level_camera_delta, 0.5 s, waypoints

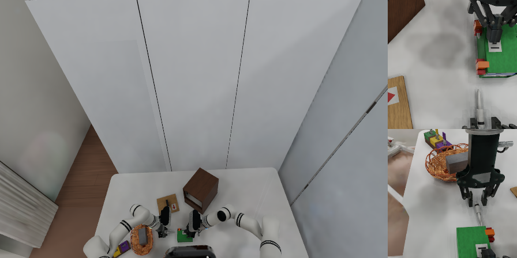R -81 1210 350, -62 78 -1, -2 0 100, 0. L -206 1243 359, 24 97 1, 6 0 -100, 24. Camera 1271, -2 72 69, 100 3 0

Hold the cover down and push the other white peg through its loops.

R500500500 L507515502500500500501
